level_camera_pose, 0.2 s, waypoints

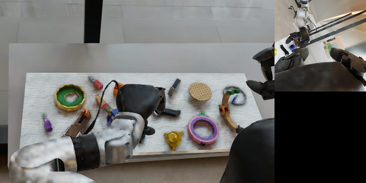R 298 486 465, -99 0 -14, -5 -92 39, 46, tips -23 71 125, -21 124 117, -53 60 56. L 131 652 446, 43 89 18, 34 -34 87, 43, tips 4 56 129, 4 107 133, 42 40 58. Camera 780, 11 78 62, 99 -14 0
R574622366401500486495408539046t500500500i500500500m500500500 L533663362543589518534466587043t500500500i500500500m500500500

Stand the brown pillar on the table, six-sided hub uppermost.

R574622366401499486495408539051t500501500i500499500 L530662361541585532542451576049
